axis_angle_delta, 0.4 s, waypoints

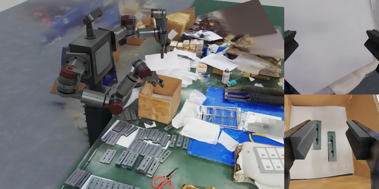R 412 36 244, 21 61 -76, 98 -11 17, 40. L 323 464 244, 4 0 -100, -1 -100 0, 82. Camera 865 -1536 1285, -28 78 -56, 94 34 0

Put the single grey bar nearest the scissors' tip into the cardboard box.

right position: 1.5 -2.5 1.3; rotation: 0.43 -0.86 -0.29 0.5; gripper: 4.1
left position: 0.0 0.3 0.0
